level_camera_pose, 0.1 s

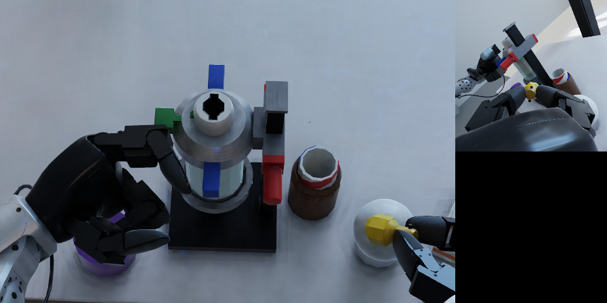R 151 719 291, -81 19 56, 56 54 63, 12, tips -13 67 124, -13 87 122, -50 35 57. L -42 668 296, 84 -30 -45, 41 -19 89, 35, tips 7 58 126, 9 100 133, 44 38 56. Camera 863, 0 89 46, 100 0 0
R538680323419519556556554563012t500500500i500500500m500500500 L489667324584470455541481589035t500500500i500500500m500500500

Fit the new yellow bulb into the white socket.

R535678321418505557549557566000 L489667324584470454541481589041t500501500i500499500
